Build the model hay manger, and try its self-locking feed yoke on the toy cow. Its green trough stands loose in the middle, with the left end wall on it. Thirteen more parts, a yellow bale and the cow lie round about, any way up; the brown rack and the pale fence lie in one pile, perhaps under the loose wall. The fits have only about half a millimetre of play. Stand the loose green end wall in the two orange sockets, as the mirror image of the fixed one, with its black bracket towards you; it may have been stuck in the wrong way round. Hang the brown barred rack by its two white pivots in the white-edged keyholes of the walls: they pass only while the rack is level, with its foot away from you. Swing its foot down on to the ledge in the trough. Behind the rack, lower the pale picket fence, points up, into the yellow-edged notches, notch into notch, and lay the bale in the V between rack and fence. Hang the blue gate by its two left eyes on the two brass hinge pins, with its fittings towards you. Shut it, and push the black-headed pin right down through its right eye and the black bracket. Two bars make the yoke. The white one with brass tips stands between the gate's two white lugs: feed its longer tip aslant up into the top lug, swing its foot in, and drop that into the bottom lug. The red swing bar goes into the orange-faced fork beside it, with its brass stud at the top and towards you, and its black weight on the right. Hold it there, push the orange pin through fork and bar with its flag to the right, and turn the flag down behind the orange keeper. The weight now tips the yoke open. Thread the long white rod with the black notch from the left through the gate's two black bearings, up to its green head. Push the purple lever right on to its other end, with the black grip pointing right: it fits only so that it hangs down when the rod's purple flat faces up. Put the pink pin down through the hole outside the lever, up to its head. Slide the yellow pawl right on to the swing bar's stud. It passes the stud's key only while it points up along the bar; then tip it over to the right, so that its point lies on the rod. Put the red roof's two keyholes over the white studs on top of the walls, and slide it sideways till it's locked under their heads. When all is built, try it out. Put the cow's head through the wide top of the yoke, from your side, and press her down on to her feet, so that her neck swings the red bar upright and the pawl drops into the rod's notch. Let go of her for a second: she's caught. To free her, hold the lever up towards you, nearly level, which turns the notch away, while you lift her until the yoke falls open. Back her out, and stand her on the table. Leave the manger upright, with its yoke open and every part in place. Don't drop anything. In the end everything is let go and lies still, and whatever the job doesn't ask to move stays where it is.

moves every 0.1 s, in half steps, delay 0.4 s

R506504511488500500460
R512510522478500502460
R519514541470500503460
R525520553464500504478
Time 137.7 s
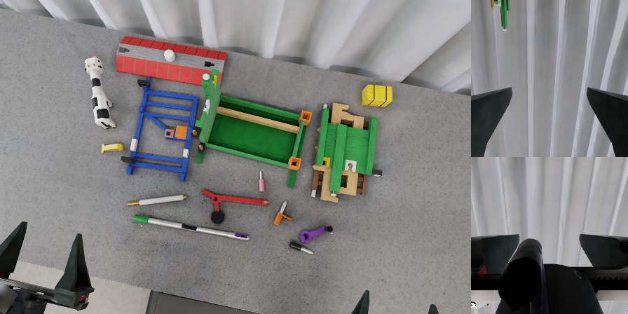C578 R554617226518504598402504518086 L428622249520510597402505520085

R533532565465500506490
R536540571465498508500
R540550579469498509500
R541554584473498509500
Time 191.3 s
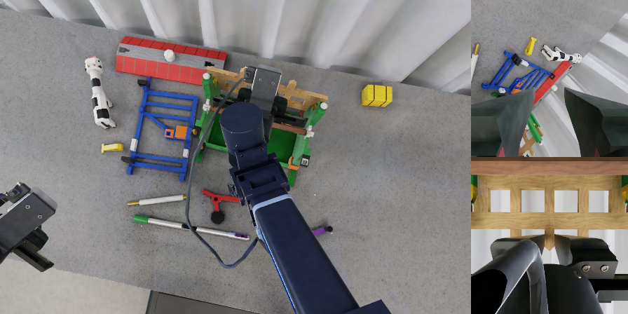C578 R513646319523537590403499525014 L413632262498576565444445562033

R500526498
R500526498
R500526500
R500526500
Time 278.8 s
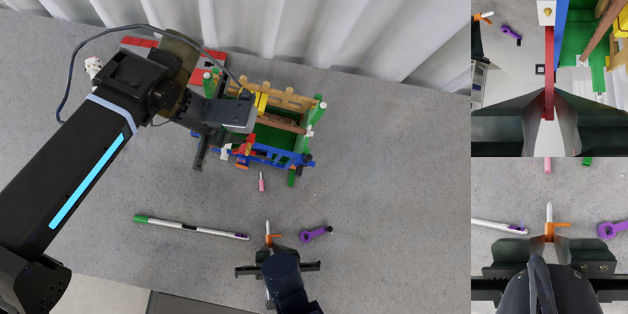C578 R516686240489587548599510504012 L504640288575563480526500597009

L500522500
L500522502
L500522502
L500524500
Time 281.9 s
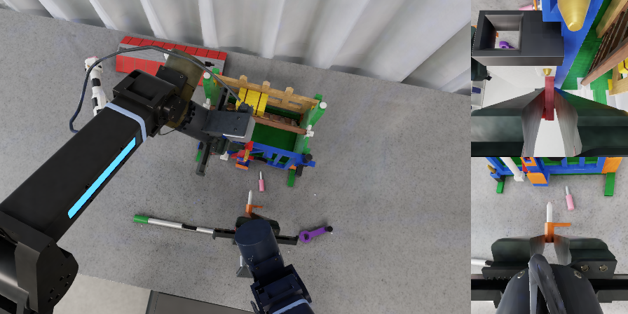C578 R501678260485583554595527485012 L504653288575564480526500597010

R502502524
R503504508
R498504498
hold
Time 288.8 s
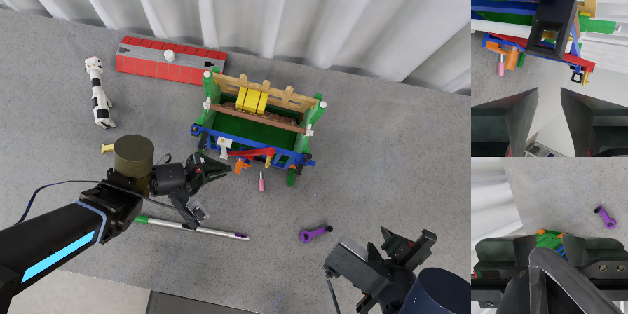C578 R562635242516577562449560439036 L494664278590537523536407508025

R509492490506512509500 L499502506510500498500
R500492500 L501490506
R502492502 L501492504
R502492502 L499492504
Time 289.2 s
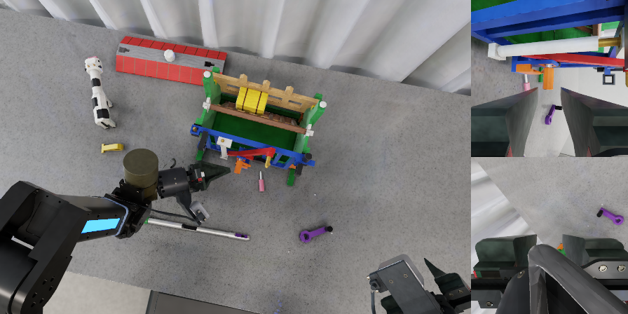C578 R570633234522576561427555459036 L493674279591532527535407493025

R502490502 L499492504
R502492502 L501494504
R502494502 L500498502
hold
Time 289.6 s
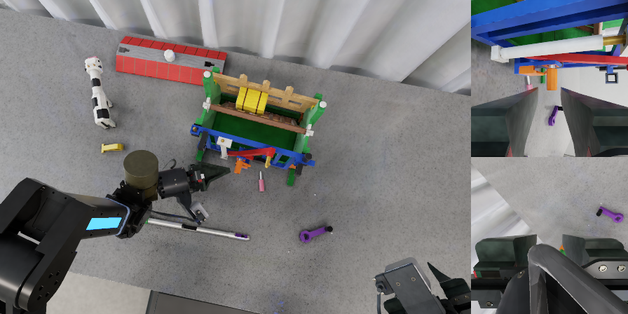C578 R570633234521576561426554459036 L493674280591532527535407491025

hold
hold
hold
L506500501504498510500
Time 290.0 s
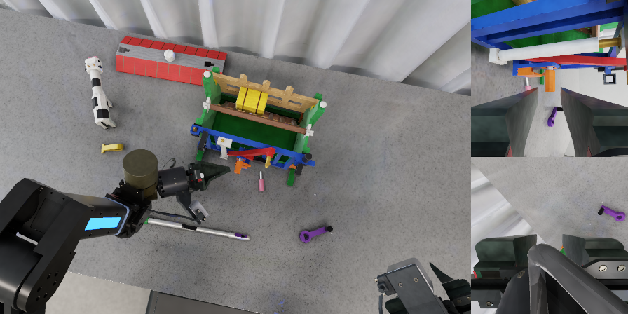C578 R570632234522575562426554460036 L493673280591531528535407491025

L512502500508498521500
L516504499511498529500
L514510498510500533500
L512514500509500527500
L514518502505500519500
L516520501502498510500
L519518503
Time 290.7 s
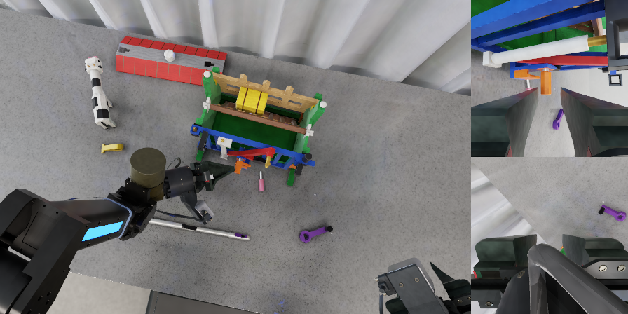C578 R570632234522575562426554460036 L496672280586542530547413487025

L512518502
L509512503
L504508501
L502506500
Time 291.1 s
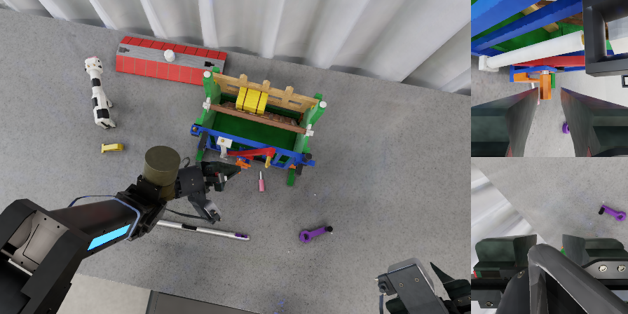C578 R570632234522575562426554460036 L499675281582547531554417484025

L500506500
L500506500
L500506500
L500506498
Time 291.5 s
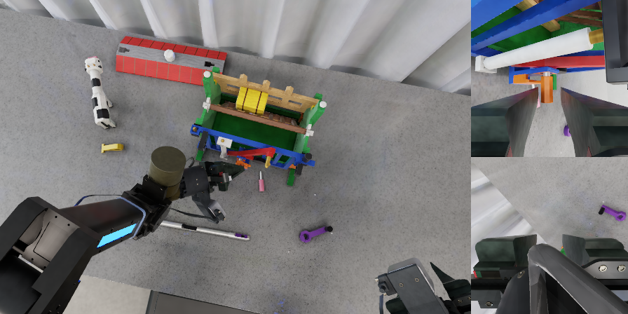C578 R570632234522575562426554460036 L501675281582548531554417484025

hold
hold
hold
hold
L500500500500502500475
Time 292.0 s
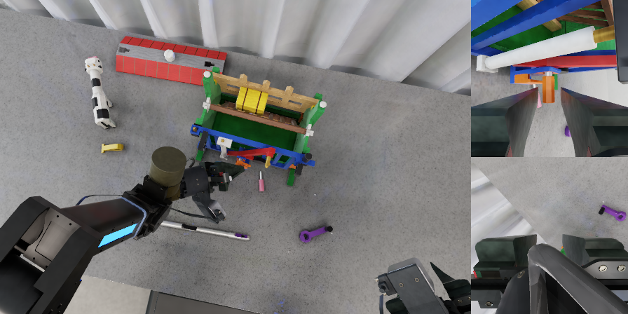C578 R570632234522575562426554460036 L500676281582548531554417485025

L500500500500502500475
L500500500500502500488
L500500500500500500488
L500500500500500500489
hold
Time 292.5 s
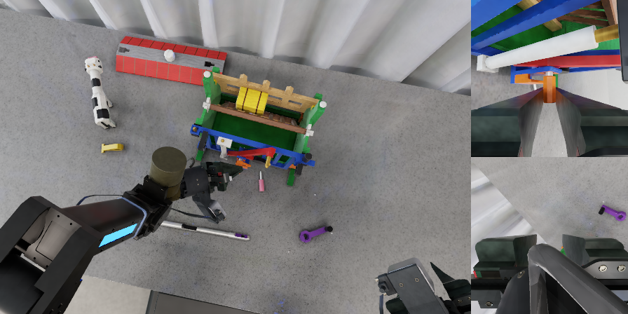C578 R570632234522575562426554461036 L500676281582548531554417485012

L500500502497502496490
L503498504493502493490
L503498504495502495490
L503500506
L503500504
hold
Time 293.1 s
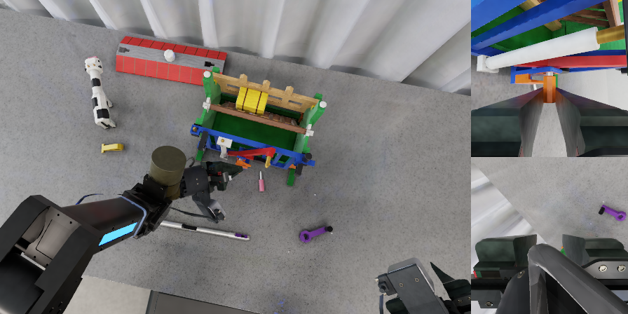C578 R570632234522575562426554461036 L500676281583547530553416485012

hold
hold
L502500500503498516490
L502502500507498531490
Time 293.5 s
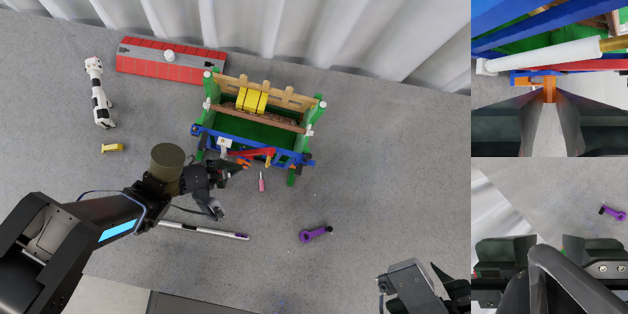C578 R570632234522575562426554461036 L501676282584547529552416486012

L500504500511496543490
L498504500514498544490
L498506500514498546490
L498506500514500546490
L498504500514500546490
L496504499512500545490
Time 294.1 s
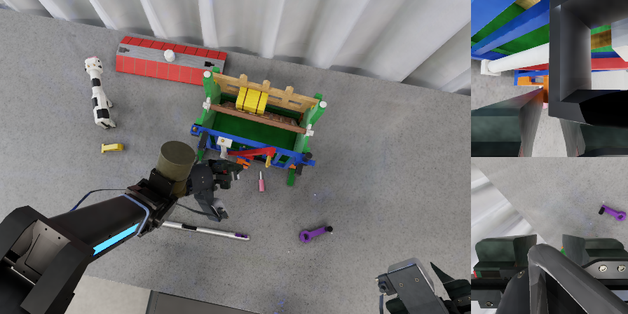C578 R570632234522575562426554461036 L501676282569564533571432482012

L494504499512500545490
L494504499512500545490
L494504499514500544490
L492504499514500544490
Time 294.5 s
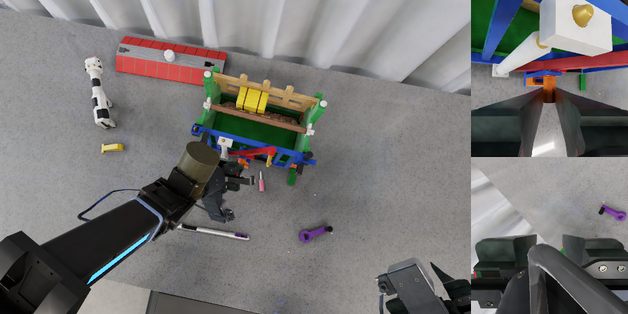C578 R570632234522575562426554461036 L501677282551577538586453479012

L492504499512500545490
L492504499512500547490
L492502499507502531490
L492502499502502514490
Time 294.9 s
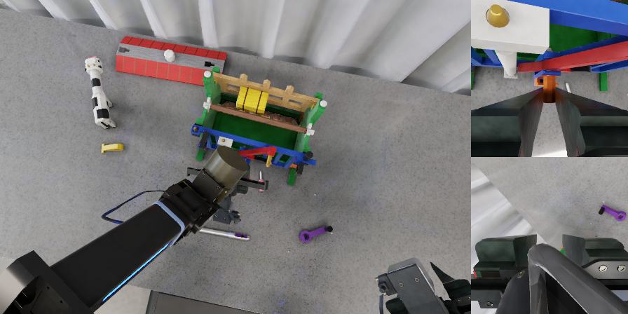C578 R570632234522575562426554461036 L500677283526585545596484476012

L494502499
L494502501
L496502501
L494502499
